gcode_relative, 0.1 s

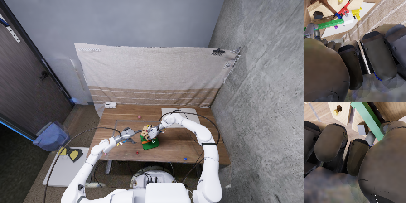R 495 51 201, 12 6 -99, 23 -97 -3, 11, tips -11 -157 231, -8 -172 230, 4 -138 136, 28 -137 128, 36 -151 114. L 466 187 281, 23 -39 -89, 81 -43 39, 92, tips -68 118 222, -69 224 220, -24 140 124, -1 144 121, 16 150 113. Camera -42 73 1317, 67 -2 -74, -2 -100 1

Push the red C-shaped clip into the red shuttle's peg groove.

T1 G91 G1 X2.2 Y0.6 Z-0.1 A0.0 B0.0 C0.0 S0.0
T2 G91 G1 X0.0 Y0.0 Z0.0 A0.0 B0.0 C0.0 S94.1
